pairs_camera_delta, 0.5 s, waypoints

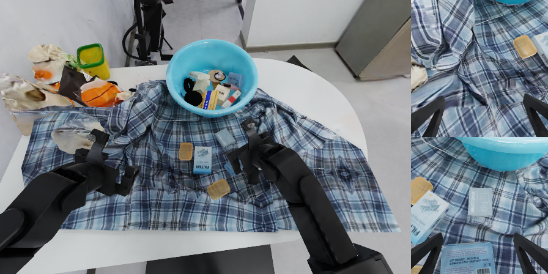R 105 33 556, -37 -17 91, 85 -46 26, 90. L -223 69 482, 23 -17 96, 94 31 -17, 100. Base. Camera 569, 0 -50 -87

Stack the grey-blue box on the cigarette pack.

R: position x=-19 y=-17 z=+42 rotation rx=-4.2 ry=+2.7 rz=-0.2 grip=-11 | L: position x=+0 y=+0 z=+0 rotation rx=-0.2 ry=+0.1 rz=+0.1 grip=-1 | base forward=+0 left=+0 turn_left=+0.2
